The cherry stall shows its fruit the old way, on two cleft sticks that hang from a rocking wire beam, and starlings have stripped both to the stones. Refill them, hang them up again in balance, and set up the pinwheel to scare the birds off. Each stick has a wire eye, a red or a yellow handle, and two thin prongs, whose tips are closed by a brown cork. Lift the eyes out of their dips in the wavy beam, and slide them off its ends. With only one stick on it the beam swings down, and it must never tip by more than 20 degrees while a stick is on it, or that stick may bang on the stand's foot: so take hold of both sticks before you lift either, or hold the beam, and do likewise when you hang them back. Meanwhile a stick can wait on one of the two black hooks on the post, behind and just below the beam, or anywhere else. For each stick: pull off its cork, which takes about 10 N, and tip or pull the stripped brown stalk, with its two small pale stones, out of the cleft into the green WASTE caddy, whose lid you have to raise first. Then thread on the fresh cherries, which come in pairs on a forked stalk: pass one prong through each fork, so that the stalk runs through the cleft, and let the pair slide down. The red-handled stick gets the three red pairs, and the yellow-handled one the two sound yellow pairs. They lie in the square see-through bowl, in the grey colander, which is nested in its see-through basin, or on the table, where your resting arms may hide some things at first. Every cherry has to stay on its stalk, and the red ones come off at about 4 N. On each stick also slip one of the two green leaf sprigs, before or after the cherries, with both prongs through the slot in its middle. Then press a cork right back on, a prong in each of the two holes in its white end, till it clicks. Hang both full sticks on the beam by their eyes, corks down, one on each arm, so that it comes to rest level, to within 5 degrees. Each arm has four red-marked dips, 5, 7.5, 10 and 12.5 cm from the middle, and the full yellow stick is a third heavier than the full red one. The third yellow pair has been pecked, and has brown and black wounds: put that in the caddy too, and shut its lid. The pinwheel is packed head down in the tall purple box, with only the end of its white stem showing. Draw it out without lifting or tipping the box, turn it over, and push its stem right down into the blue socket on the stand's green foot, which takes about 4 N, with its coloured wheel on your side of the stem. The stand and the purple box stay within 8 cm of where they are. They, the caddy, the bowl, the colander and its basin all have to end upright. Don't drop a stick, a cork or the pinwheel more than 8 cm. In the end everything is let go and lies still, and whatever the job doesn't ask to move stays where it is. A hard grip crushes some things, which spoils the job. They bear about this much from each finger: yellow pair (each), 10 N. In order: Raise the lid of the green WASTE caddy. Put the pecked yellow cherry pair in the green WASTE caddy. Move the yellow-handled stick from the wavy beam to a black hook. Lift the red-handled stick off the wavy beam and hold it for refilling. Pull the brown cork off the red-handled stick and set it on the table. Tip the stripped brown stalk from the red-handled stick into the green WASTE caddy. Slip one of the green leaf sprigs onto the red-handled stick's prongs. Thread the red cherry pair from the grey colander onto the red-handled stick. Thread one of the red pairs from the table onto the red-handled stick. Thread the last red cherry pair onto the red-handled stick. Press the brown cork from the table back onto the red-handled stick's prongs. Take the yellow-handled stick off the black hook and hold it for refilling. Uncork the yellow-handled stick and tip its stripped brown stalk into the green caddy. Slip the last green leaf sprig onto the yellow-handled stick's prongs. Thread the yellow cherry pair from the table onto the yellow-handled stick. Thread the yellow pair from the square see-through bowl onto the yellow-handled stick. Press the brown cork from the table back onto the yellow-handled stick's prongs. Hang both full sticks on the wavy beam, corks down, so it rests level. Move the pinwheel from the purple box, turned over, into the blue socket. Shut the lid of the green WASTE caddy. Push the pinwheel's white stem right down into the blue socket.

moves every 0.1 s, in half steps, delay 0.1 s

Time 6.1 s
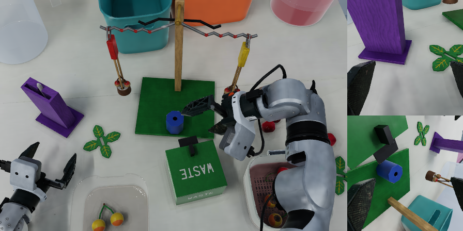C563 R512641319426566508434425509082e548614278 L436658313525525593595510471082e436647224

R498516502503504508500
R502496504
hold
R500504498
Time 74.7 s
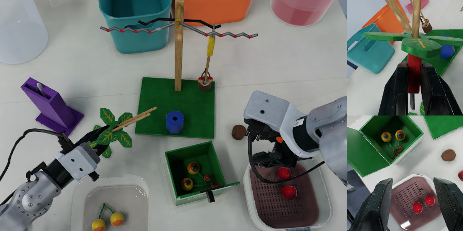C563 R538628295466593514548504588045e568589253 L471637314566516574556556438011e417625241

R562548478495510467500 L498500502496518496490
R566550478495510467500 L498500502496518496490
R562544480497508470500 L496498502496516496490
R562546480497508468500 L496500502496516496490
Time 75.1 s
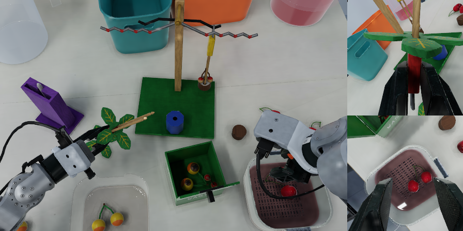C563 R548635291484598514553496585045e570591249 L471637314574516566549554432011e417625242

R564548478497508468500 L496500502496518496490
R562548478497510468500 L496500504498518496490
R544548484498506478500 L496500504498514496490
R527546490497502486500 L496500502496510496490
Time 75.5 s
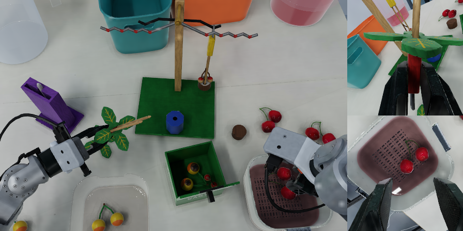C563 R558643288501599515555487583045e571592246 L471637314580516557542553426011e419626245

R515546491497502494500 L496500500496508496490
R509538495 L498500502496506496490
R507534493496502498500 L498498502498504498490
R505528494 L498498502498504498490
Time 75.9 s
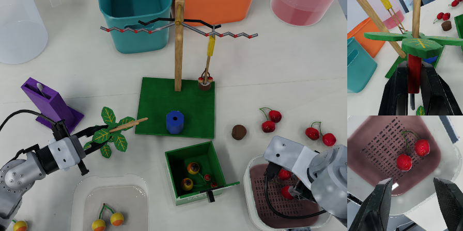C563 R560649287504599515555486582045e571592246 L471637314583516553539551423011e420627246

R505526494496500496500
R505524494 L496498504498504498490
R507524493
R505524492 L500500502500504498490
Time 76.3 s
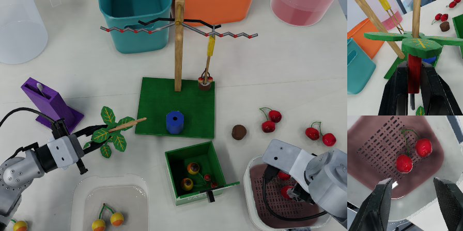C563 R560652287505599515555485582045e571593247 L471637314584515551538550422011e420627247

R505518494
R505512494
R503508494
R503508494
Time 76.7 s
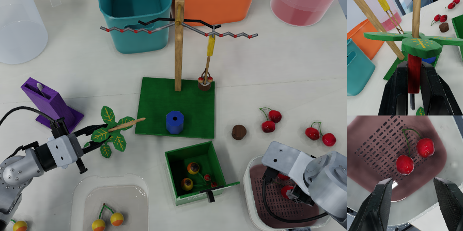C563 R560653287505599515555485582045e571593247 L471637314585515551538550422011e420627247

R503508494
R503506494
R502504496
R502502496
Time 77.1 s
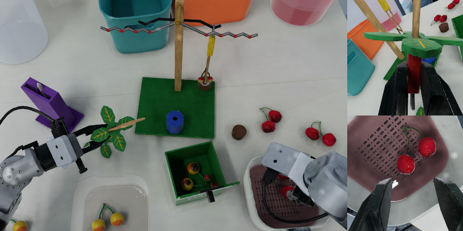C563 R561654287506599514555485582045e571593247 L471637314585515551538550422011e420627247

R500502498
hold
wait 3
R502530502
R502560504
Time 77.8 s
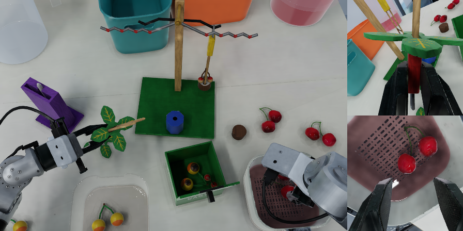C563 R561655287507599514555485582045e571593248 L471637314585515551538550422011e420627247

R500562502
R498554504
R500550504
R498534502500502502495
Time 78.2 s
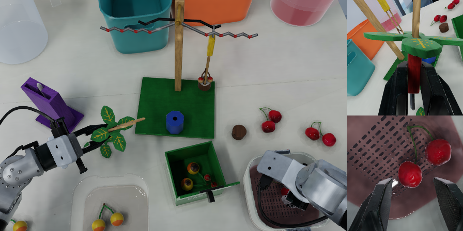C563 R561666287507599513554486583045e570595251 L471637314585515551538550422011e420627247

R500514504502502500495
R500500502502502500494
R498500500500502502494
R498500500500502502494
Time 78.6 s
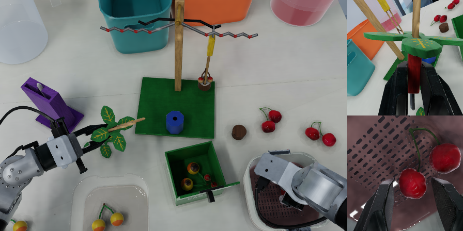C563 R561668287507599513555485582037e570596252 L471637314585515551538550422011e420627247

R498500500500502502494
R498500500500500500494
R500500500500500500494
R500500500500500500494
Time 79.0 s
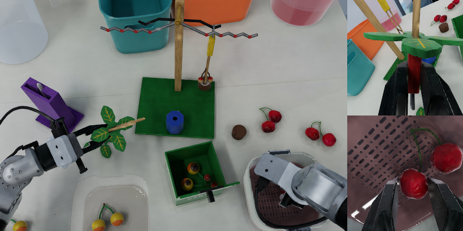C563 R561668287507599513555486582028e570596252 L471637314585515551538550422011e420627247

R500500500500500500494
R500498502500500500494
R500498502500500500494
R500500500500500500494
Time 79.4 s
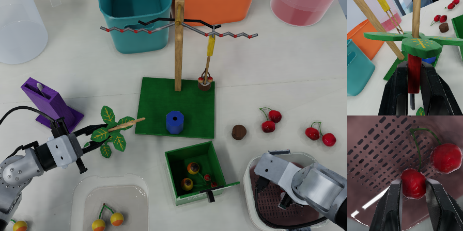C563 R561668287506599513555486582021e570596252 L471637314585515551538550422011e420627247

R500500500500500500494
R500500500500500500494
R500500500500500500495
R500500500500500500495
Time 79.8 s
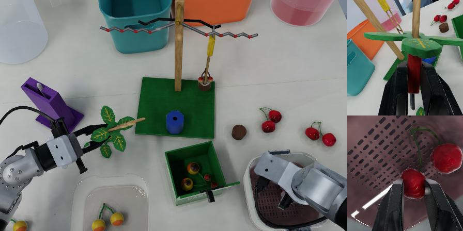C563 R561668287506599513555486582019e570595251 L471637314585515551538550422011e420627247

R500452500500500500507
R500402500
R496368502502498500500
R492366499502494498500
R461384507508482505500
